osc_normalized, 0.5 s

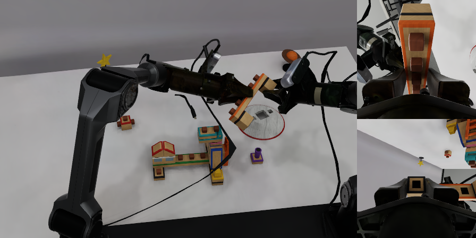R 345 -187 228, 64 65 -42, -75 65 -14, 31. L 323 -110 236, -10 -95 -30, 37 25 -89, 31. Camera -489 151 1047, 68 -7 -73, -11 -99 0

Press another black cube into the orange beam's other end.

[0.001, 0.002, -0.001, 0.000, 0.000, 0.000, 1.00, -0.003, -0.004, 0.001, 0.000, 0.000, 0.000, 1.00]
